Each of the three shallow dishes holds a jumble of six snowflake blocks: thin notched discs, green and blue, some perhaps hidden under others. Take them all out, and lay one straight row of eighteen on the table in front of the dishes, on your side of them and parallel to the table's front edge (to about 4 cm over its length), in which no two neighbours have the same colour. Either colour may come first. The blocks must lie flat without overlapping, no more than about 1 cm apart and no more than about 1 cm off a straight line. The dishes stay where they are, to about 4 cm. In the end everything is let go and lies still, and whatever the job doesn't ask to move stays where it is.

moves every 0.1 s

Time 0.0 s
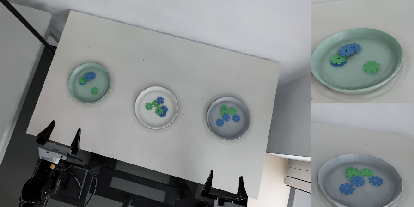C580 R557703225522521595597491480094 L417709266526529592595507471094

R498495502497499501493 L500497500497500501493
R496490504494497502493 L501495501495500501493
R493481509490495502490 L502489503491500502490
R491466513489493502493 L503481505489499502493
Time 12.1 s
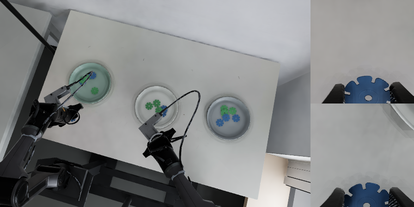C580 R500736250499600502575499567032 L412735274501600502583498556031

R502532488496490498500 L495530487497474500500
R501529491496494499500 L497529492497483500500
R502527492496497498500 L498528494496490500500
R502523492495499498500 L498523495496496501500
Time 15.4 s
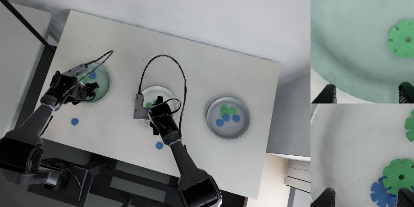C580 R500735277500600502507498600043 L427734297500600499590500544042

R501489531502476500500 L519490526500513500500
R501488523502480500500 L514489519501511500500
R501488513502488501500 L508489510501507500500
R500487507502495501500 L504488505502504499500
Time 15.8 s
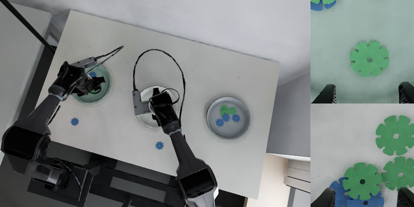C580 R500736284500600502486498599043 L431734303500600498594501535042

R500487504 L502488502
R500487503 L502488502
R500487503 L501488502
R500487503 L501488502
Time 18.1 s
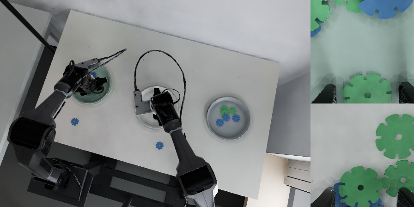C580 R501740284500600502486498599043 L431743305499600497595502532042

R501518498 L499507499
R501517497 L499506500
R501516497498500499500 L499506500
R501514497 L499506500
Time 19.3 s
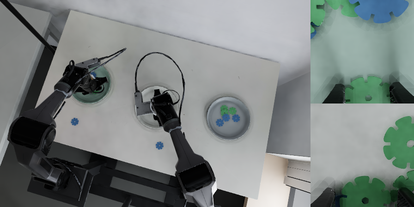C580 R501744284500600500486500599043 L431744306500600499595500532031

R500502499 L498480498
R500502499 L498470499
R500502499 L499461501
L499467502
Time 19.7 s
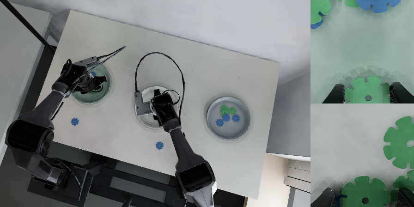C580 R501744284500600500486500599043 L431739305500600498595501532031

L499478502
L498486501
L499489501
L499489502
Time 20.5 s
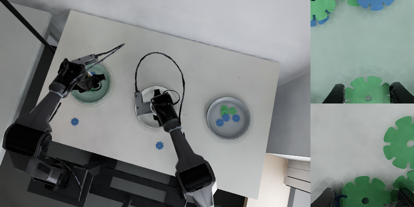C580 R501744284500600501486499599043 L431734306500600499595501532031

hold
hold
hold
R500501499499500500482 L497500491500497499500
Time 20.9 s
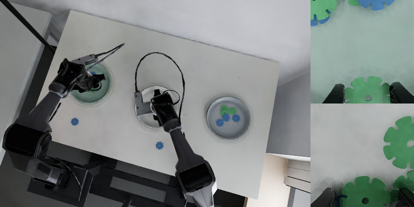C580 R501744284500600501486499599038 L431733306500600499594501533031

R500501500499500500482 L495501482500493499500
R500500500500500500492 L489504464500488499500
R500500500500500500494 L486507453500484499500
R500499500500500500494 L483509443501482499500
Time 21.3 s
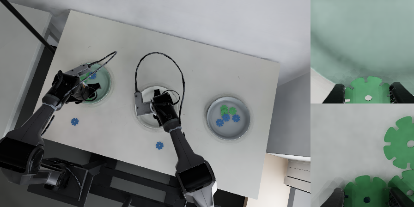C580 R501744284500600501486499599032 L427733293500600498590501545031

R500498501500500500494 L481509438501480499500
R500489501500500500504 L483512443500480500500
R500480501 L485514451500481500500
R499470501 L490523466500483500500
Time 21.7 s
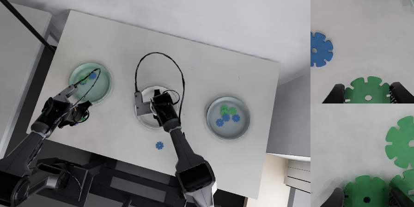C580 R501743283501600499486501599032 L421734274500600500577500564031

R499461502502500501500 L493531476499486500500
R499465504504500501500 L496532487499491500500
R499471505505500502500 L499528493499496500500
R498476505504500502500 L500521496
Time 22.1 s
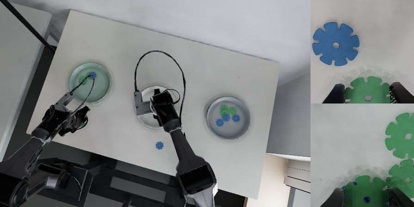C580 R501739283501600499486501599032 L420740271501600502570498571031

R498479504503500501500 L501516496
R499480504503500501500 L500513495497500501500
R499480505504500501500 L500512494496500501500
R499483504503500501500 L500511494496500501500
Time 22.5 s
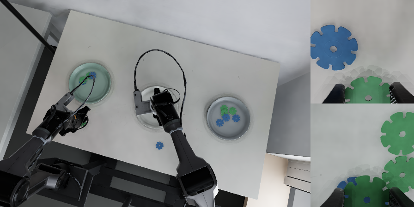C580 R501736283500600500486500599032 L420741271501600502570498572031

R499489503 L500511494496501501500
R500495501 L500508496
L500505497
L500503498
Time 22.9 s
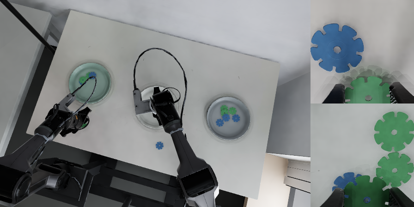C580 R500734284500600501486499599032 L420743270500600500570500571031

hold
hold
hold
hold
R499500497 L500500500500500500514
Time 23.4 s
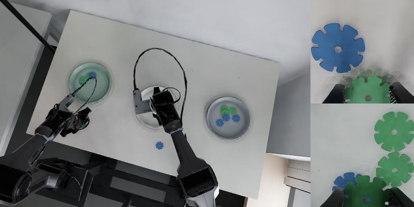C580 R500734284500600501486498599032 L420744269500600499570501571033

R498501493 L500499500500500500512
R496502485 L500499500500500500507
R495504480 L500498500
R492506475 L500491501
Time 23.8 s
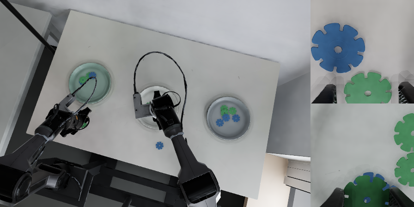C580 R500734279500600500486500599032 L420743269500600500570500571042

R490506472 L500483502501502500500
R489507466500500500500 L501475507500508500500
R489507463 L501470512500515500500
R489508462 L501475523500522500500
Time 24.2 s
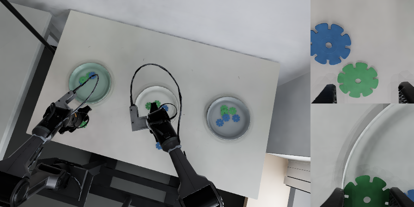C580 R497733267500600500486500599032 L420737272500600500578500563042

R489509462499500500500 L501480531500527501500
R490510466 L503486544500531501500
R491511469 L504490552500533500500
R492514475 L505491560500534500500
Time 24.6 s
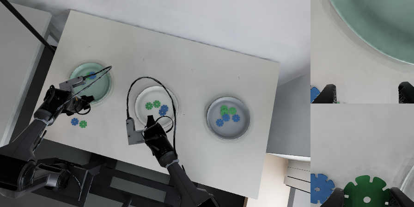C580 R495734256500600500486500599032 L422734287499600500595501531042

R493517478 L505491563500535500500
R495522483 L505489561500535500500
R497525487 L504488558501535500500
R498525492 L504487550501532500500
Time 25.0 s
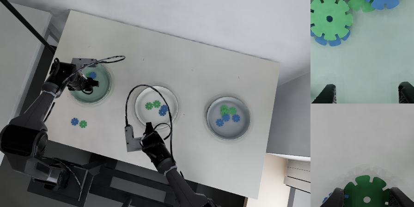C580 R493737251500600501486499599032 L424735308499600498600501491042

R498525495498501500500 L503485543502530499500
R499523497 L502484531502525499500
R500522497 L501483523502521499500
R500519496 L501483513502512498500
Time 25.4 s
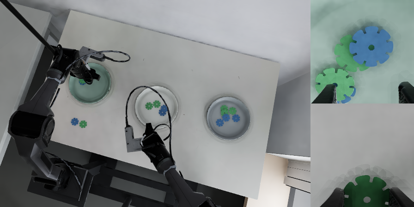C580 R493740251499600501487499599032 L425736318498600497593500463042

R500517496 L500482507503505498500
R501515496 L500482504503501498500
R501515496 L500482504503500498500
R501515496 L500482503503499498500
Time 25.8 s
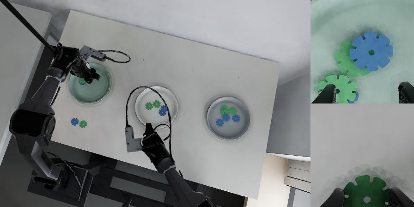C580 R493741250499600501487499599032 L425736319499600496592500460042

R501514496 L500481503503499498500
R500511497 L500483503503499498500
R500506498 L501487503503500499500
R500503499 L501493501
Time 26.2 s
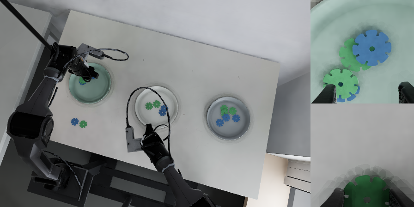C580 R493744250500600499487501599032 L425732319500600499592499461042

L500497500
hold
hold
hold
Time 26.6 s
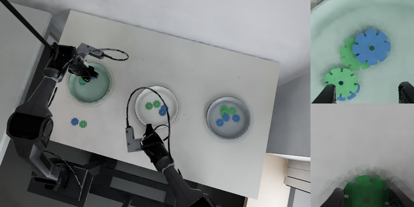C580 R493744250500600499487501599032 L425731320500600499592500460042

R500500500500499500514 L505509505501500502500
R500500500500499500512 L510516509502500504500
R500499500500499499506 L511525511502500504500
L511532511502500504500
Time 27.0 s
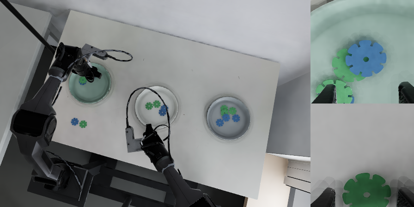C580 R493744249500600499486501599043 L427736320498600499592502460042

R500495500 L506527509503500503500
R500492501 L503520506503500502500
R500485502501501500500 L500515503
R500479502 L500514502
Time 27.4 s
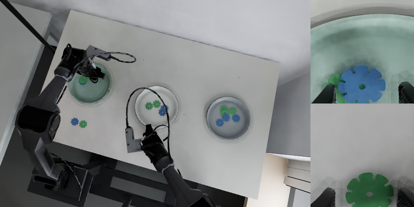C580 R493743249501600498486502599043 L428741322497600500592503461042

R501474506501503501500 L499514501499500502500
R502473509501504501500 L499513500
R503476513502505500500 L499510500
R506479518502506500500 L500506502
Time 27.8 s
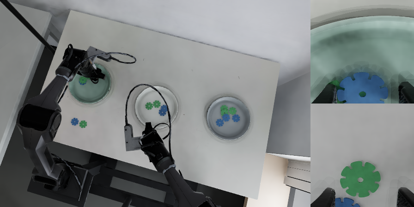C580 R492737251500600499489501599043 L428743321497600499592503461042

R509483523502506500500 L500506501
R512486527502506500500 L500506501
R514491533501507500500 L500506501
R516493536501507499500 L500506501
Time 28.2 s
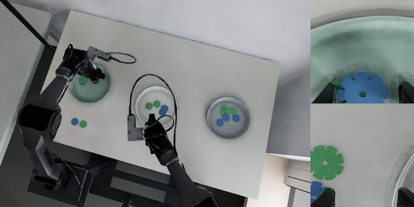C580 R495734260499600500497500600043 L428743321496600499592503461042

R517493540501506499500 L499506501500500501483
R517493541502506500500 L499505501500500501483
R517492540502505500500 L500504500500500500490
R516491538502505500500 L501503500500500500494
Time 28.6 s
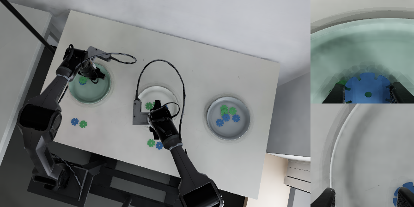C580 R499735272498600501504499600043 L428743322495600500592505460031

R515490533502505499500 L501501500500500500494
R513490530502505499500 L501499501501500500494
R512490525502505500500 L501490501501500499504
R511490522502505500500 L501481501
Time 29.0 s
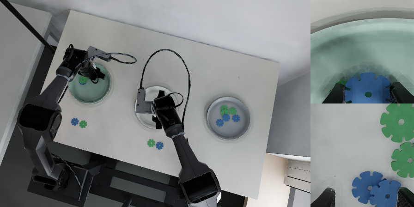C580 R502735281498600501508499600043 L428743322495600500592505461031

R510489517502505500500 L501471501500500498500
R508488514502505500500 L502462501500500497500
R506488509502504500500 L501467500
R505488506502502500500 L500475499
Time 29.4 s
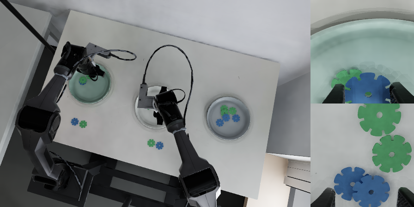C580 R503735284498600501512500599043 L429738323496600500592504461031

R505488505 L499483499
R505488504 L499486498
R505488504503501500500 L499486499
R504488504503501500500 L499486499
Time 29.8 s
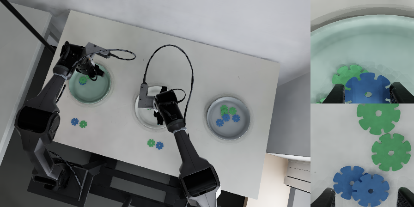C580 R503735285498600501512500599043 L428736323497600500592503461031

R504489504 L500488500
R502490503 L500492500
R501492502 L500496500
R500495501
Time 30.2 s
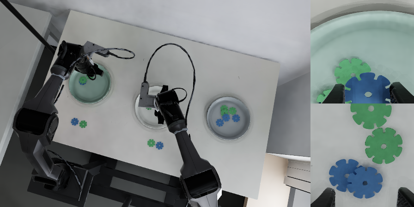C580 R504733285498600502513498599043 L428734323497600500592502461031

hold
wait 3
R504509501498500500500 L500501496500497500500
R508517501495500500500 L500501492500494500500
R508526501494500499500 L501502485500490499500
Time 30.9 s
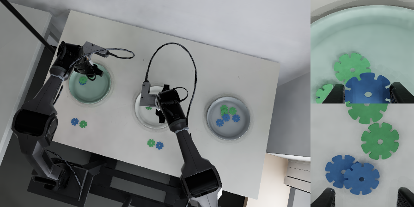C580 R506734286499600502514499599043 L428733321497600500593502463031

R506533500492499499500 L501504481500487499500
R502529498494499500500 L502506475500484499500
R500522498496499500500 L504507472501483499500
R499517498 L505507467500481499500
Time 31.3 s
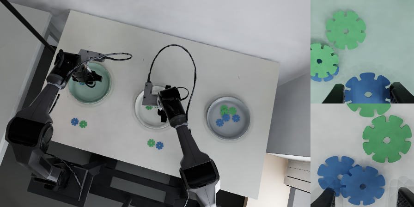C580 R507741286501600496513503599043 L427733312498600499598502480031

R499516497 L505508463500480499500
R499516497 L504509460500479499500
R499516496496499500500 L504510459500478499500
R499514495496499500500 L504510459500478499500
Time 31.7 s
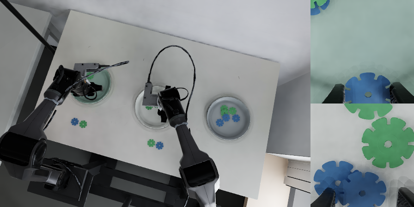C580 R507743286501600496513504599043 L428733299499600499600501504031

R499512496497499500500 L503510459500477499500
R498508497 L503511459500477500500
R498507497 L503512458499477500500
R498507497 L502513460499478500500
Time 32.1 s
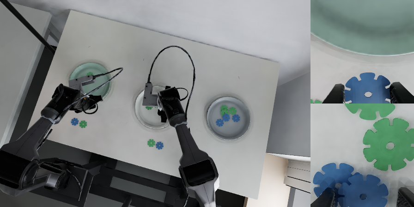C580 R507744286501600495513504599043 L429733285501600500595499530031

R498507497 L500513462498478500500
R499507497498500501482 L499513466498479501500
R499506497498500501482 L499513469498480501500
R499505497498500501492 L499516474498481501500
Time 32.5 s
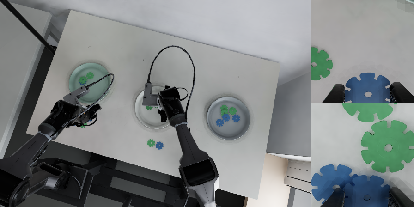C580 R507744286500600496513504599031 L430733274502600501585498553031

R499503497499500500494 L499519477498482502500
R499501497499500500494 L498524481497485502500
R499500498500500500494 L498527484497486502500
R499490498501500501504 L498528489497489502500
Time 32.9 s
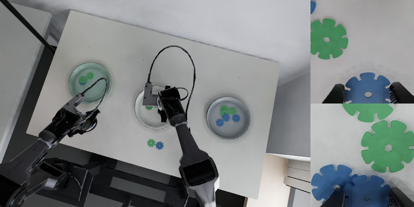C580 R507744286500600496513504599031 L430737268503600502574497567031

R499481498 L498528492497491502500
R499472498504500501500 L497527494497496503500
R500463499506500501500 L496525494497499503500
R500467501506500501500 L496520494496500503500
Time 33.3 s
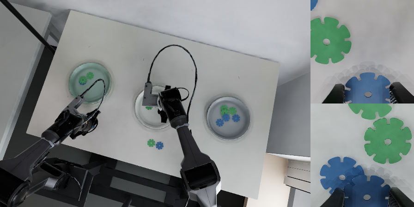C580 R507739286499600498513502599031 L430741268503600503569496572031

R500478500504500500500 L496517494496501504500
R500487499 L496515493496501504500
R500490499 L496514494496501503500
R500490499 L496513494496501503500
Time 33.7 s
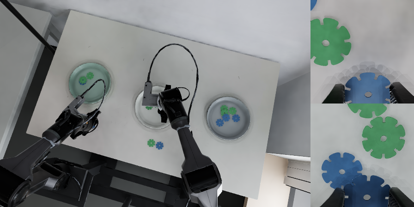C580 R507737286498600499513501599031 L430742268503600502569496572031

R501490500 L496513494496501503500
R501491500 L496511495497501503500
R501494500 L498507496
R501497501 L499503498
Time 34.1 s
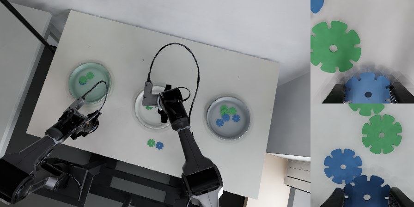C580 R507734286498600500513500599031 L430745267500600500570500571031

hold
hold
hold
hold
R496500496 L500500500500500500514
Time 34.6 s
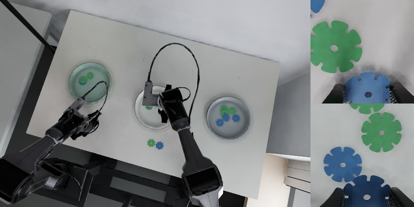C580 R507734286499600500513500599031 L429745267500600500570500572034

R493501492 L500500500500500500512
R488502484 L500499500500500500507
R484502479
R478503473 L500490500
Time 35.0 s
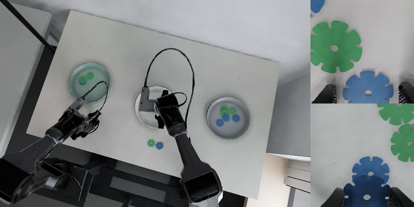C580 R503734279499600499513501599031 L429745267500600500570500572042

R474503469 L500481501
R471504464500500500500 L498471507500503500500
R470504462 L497466513500505500500
R471505463 L493472528500508501500
